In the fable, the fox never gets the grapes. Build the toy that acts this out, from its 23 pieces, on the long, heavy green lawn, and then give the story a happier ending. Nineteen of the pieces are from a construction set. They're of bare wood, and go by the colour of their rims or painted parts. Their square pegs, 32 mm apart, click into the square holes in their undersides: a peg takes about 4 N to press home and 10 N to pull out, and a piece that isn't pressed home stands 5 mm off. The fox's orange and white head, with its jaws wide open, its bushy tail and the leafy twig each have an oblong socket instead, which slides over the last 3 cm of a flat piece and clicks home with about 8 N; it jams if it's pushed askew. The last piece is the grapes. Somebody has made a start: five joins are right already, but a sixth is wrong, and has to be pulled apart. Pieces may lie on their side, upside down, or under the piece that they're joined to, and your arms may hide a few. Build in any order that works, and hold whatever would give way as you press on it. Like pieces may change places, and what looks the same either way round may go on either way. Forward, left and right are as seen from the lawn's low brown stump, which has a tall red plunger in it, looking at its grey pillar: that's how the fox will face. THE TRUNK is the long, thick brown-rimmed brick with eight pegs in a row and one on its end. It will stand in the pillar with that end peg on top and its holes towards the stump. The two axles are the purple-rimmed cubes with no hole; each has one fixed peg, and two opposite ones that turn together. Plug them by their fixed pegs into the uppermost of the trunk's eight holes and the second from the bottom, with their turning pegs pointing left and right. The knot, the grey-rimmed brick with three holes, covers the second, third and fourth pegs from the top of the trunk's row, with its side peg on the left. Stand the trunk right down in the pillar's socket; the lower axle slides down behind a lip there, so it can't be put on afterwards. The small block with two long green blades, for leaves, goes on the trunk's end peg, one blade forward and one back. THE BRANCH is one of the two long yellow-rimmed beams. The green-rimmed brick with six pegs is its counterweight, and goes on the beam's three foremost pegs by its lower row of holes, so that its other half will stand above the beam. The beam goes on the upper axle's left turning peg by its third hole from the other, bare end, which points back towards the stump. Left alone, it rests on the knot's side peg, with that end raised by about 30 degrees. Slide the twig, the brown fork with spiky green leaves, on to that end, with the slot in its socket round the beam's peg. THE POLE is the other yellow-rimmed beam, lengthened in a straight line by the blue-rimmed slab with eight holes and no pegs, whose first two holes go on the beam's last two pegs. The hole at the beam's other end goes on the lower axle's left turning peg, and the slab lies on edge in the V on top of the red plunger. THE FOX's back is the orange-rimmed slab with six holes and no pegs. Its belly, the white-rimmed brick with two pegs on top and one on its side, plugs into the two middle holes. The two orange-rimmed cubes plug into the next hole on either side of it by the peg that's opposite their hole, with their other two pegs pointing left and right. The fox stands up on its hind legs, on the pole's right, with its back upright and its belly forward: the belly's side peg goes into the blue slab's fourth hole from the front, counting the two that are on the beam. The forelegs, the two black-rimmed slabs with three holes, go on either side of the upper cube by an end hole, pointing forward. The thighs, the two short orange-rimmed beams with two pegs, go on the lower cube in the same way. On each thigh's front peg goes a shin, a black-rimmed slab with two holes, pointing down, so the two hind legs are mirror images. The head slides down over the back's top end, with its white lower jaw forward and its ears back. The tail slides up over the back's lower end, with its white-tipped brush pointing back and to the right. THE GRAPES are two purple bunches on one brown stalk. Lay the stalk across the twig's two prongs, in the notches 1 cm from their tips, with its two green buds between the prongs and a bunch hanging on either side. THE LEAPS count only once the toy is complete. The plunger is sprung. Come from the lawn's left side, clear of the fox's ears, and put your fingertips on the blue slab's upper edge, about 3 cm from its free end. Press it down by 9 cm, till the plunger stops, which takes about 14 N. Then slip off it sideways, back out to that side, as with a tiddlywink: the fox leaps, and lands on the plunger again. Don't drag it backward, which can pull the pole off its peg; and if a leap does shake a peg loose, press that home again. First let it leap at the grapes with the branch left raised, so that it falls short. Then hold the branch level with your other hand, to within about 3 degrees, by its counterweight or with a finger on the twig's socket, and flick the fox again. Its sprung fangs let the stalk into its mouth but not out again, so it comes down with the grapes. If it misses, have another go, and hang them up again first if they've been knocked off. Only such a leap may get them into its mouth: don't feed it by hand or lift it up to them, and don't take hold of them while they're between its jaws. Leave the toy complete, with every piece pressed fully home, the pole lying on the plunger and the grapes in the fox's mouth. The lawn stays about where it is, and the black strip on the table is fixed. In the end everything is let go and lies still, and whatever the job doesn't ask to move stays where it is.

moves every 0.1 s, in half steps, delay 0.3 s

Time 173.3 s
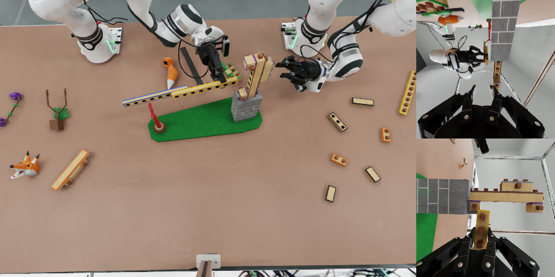C570 R514706382538500407505400502034e406618432 L566706397410463476527498404047e654615426

R509498494502486517490
R506492492502486514490
R503488492500488510490
R502486494498490509490
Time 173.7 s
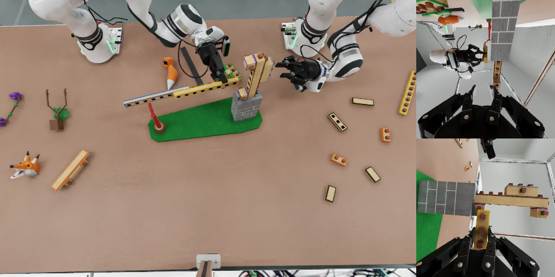C570 R515709383541505409510401500034e406618432 L566706397410463476527498404047e654615426

R501486496498492506490
R500488497498492506490
R500488497498492506490
R500488497498492506490
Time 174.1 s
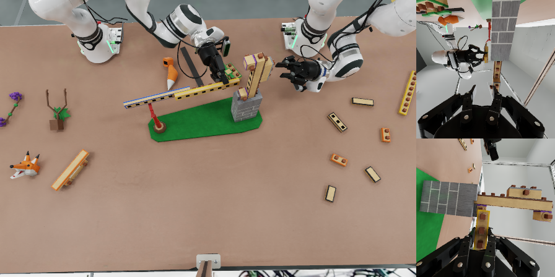C570 R516710382542507410513401498034e405617432 L566706397410463476527498404047e654615426

R500486497498492506490
R498486496498492506490
R498486496498492506490
R498486496499492504490
R498486496499492504490
R498486496498492503490
R496486495498494503490
R496486495496494505490
R496486495496494505490
R496486495496494505490
R496486495496494505490
R496486495498494503490
R496488495498494503490
R495492496500494503490
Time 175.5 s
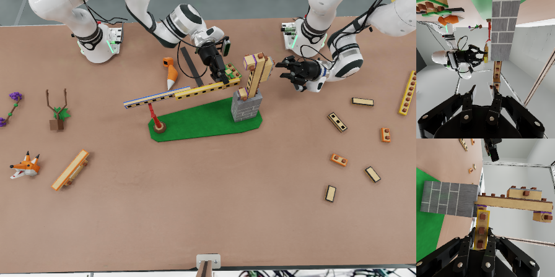C570 R516710383543507410514401499034e405617432 L566706397410463476527498404047e654615426

R494496501500494503490
R494498501
R493496502
R493496502
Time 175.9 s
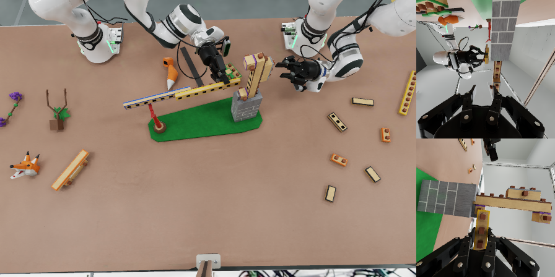C570 R517708382544507410515401499034e404616432 L566706397410463476527498404047e654615426

R496496502
R496496502
R496498502
R494498501
R494498501
R494498501
R496498502
R496498502
R494496501
R494496501
R494496501
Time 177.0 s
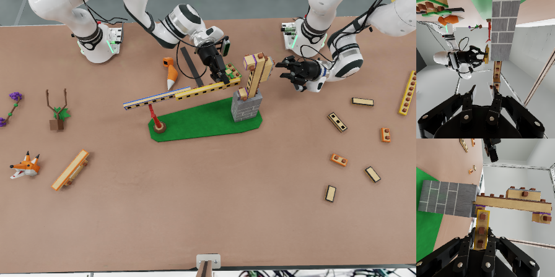C570 R517708382544508411515401499034e404616432 L566706397410463476527498404047e654615426

R497496500
R497498500
hold
hold
hold
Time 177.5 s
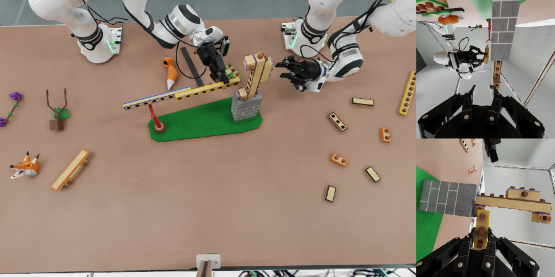C570 R516708382545508411515401499033e403615433 L566706397410463476527498404047e654615426

hold
R504504501496500499490
R510508500494500498490
R510510500
R514516501494502498490
R518520503492502497490
R522524504492502497490
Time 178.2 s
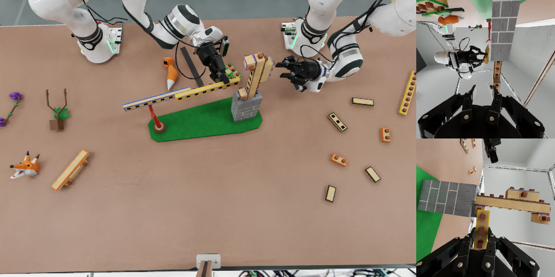C570 R517708382546507412516401501033e403615433 L566706397410463476527498404047e654615426

R522526504494504495490
R523526502496504495490
R527524500495504494490
R523520500496504495490
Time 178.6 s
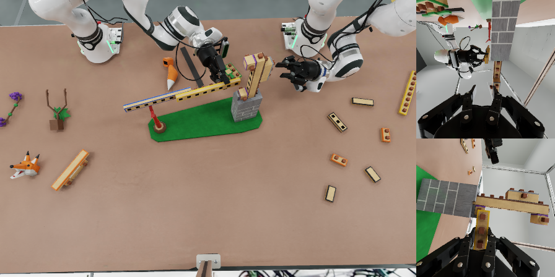C570 R517709382547504412516401504033e404616432 L566706397410463476527498404047e654615426

R520518500496504495490
R517516500498504496490
R516514499498504496490
R514512501499504494490
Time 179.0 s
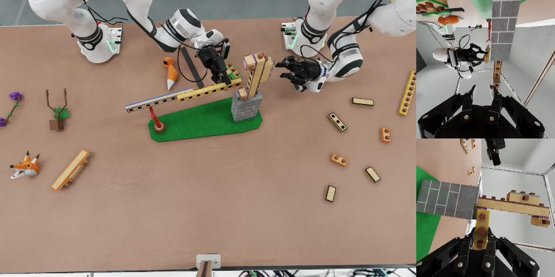C570 R518710382547503412515401505033e406618431 L566706397410463476527498404047e654615426

R514512501499504494490
R514512501499504494490
R514514501498504496490
R514514501498504496490
R513514502
R512512501
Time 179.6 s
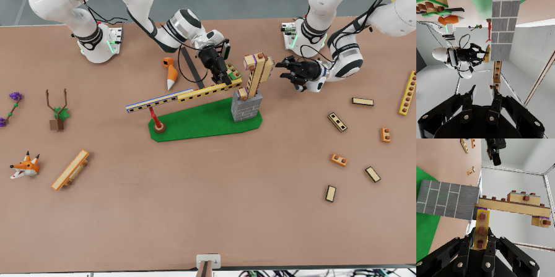C570 R519710382547502412515401506033e407619431 L566706397410463476527498404047e654615426

R509510502
R507508500
R507508500
R507508500
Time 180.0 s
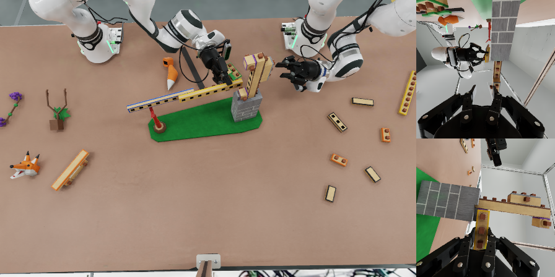C570 R519711382547502411515401506033e408620431 L566706397410463476527498404047e654615426

R507508500
R507508500
R506508499
R503506500
hold
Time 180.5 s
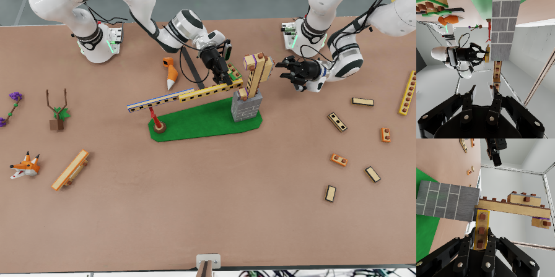C570 R520711382546501411514401507033e408621431 L566706397410463476527498404047e654615426

hold
hold
R497496500
R497496500
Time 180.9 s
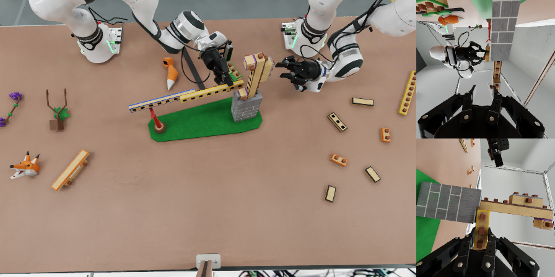C570 R521713382545501411514401506033e410622430 L566706397410463476527498404047e654615426

R497496500
R497496500
R497496500
R497496500
R498494499
R498494496501500498490
R498494496
R498494496
R498494496
R498494496
R497494498
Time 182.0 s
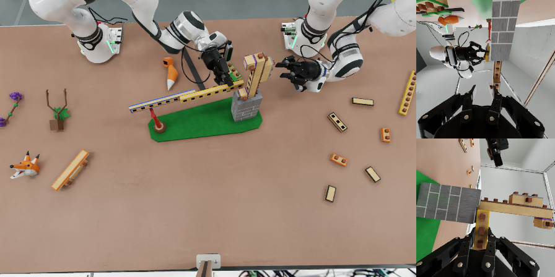C570 R521713382545501411513401506033e410622430 L566706397410463476527498404047e654615426

R498496499
hold
hold
R497504500
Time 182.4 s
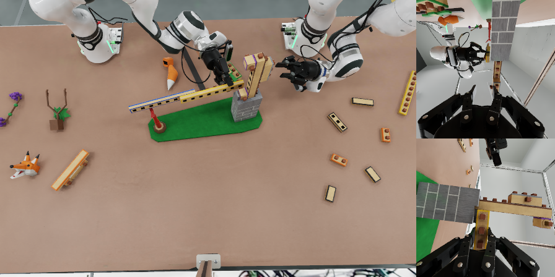C570 R521712381545500411513401506033e409622430 L566706397410463476527498404047e654615426

R497504500
R497504500
R497504500
R497504500
R497504500
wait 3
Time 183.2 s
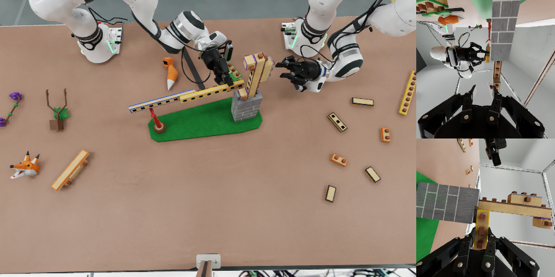C570 R521712381545500411513401506033e409622430 L566706397410463476527498404047e654615426

hold
R498498499
R500500497
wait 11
R502500497
R502500497
R502500497
R502500497
R504498498
R504498498
R504498498
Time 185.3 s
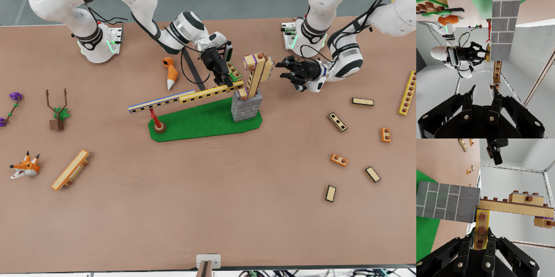C570 R520712381545501411513401505033e409622430 L566706397410463476527498404047e654615426

R504498498
R504498498
R504500498
R503500500
hold
hold
hold
hold
R504500498
R502500497
R502500497
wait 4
R501502496
R502504494
R501504496
R502504497
R501504498
hold
hold
hold
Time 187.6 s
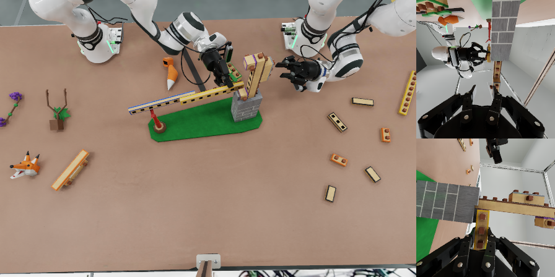C570 R521712380546501411513401506033e409622430 L566706397410463476527498404047e654615426

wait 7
R502504497
R504504495
R504502498
R504502498
R502502497
R502502497
R502502497
R502502497
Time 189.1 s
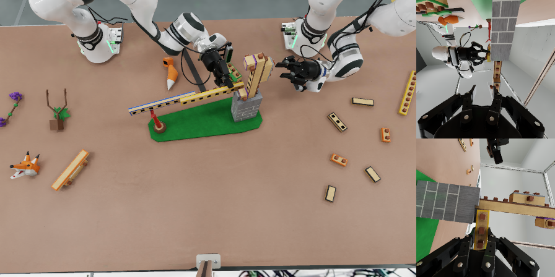C570 R521712380546501411513401506033e409622430 L566706397410463476527498404047e654615426

R502502497
R502502497
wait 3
R498500506
R497500508
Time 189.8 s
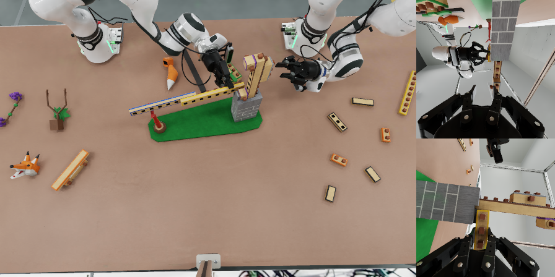C570 R521712379545501411513401505033e409622429 L566706397410463476527498404047e654615426

R497500508
R498500499504500501490
R502500491509500502490
R501500486507500500490
R500502480504498498490
R497500478502500497490
R496500475499502494490
R495500474499506494490
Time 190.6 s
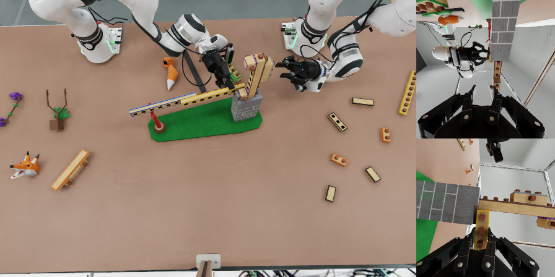C570 R522712378545501411512401505033e409623429 L566706397410463476527498404047e654615426

R493500472499512494490
R492498474502512497490
R492498474506512499490
R493498472507508500490
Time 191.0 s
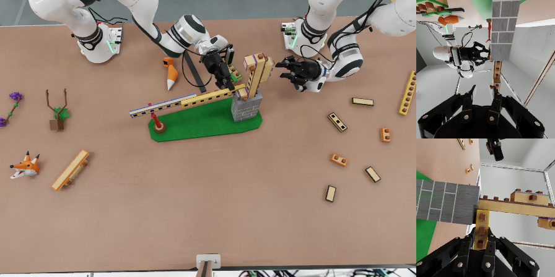C570 R522712377545501411512401506033e409623429 L566706397410463476527498404047e654615426

R492496471508506503490
R493496470505502504490
R493496470505500504490
R493496470500502503490
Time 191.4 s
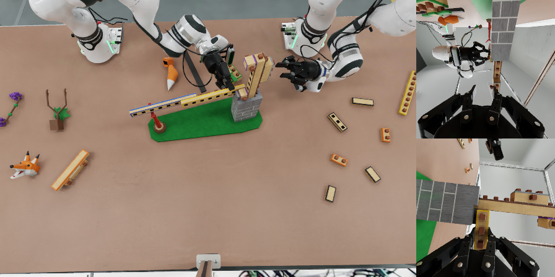C570 R522712377544500410512401506033e410623429 L566706397410463476527498404047e654615426

R492498471499502502490
R493498472499506502490
R492498474498508499490
R493498472500508500490
